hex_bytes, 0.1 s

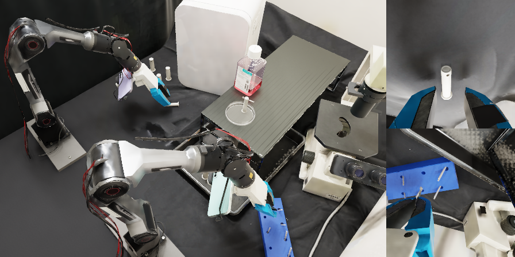R 223 807 342, 49 87 2, 19 -13 97, 2. L -104 869 831, 49 87 7, -8 -4 100, 32. Camera 904, 0 79 62, 100 0 0

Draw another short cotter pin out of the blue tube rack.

800800800800800800FFF80380181B800800800C48
